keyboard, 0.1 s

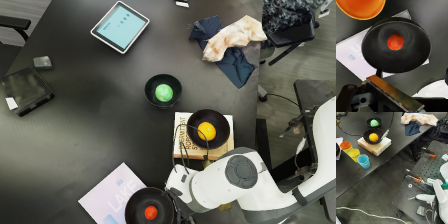R 3 791 59, -43 89 -15, 32 -1 -95, 89. Camera 976, 0 90 44, 100 0 0

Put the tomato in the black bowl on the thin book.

> x1
